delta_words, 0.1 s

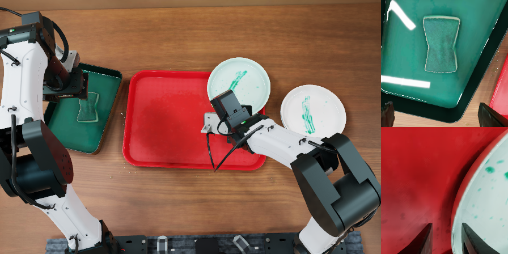R 132 871 321, 13 86 50, -2 -50 87, 26. L -312 753 341, 0 100 -2, 100 0 5, 71. Camera 898, -1 95 32, 100 1 0

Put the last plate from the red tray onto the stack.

R right 3 down 1 away 3 tipaway 0 open 1 L open 1
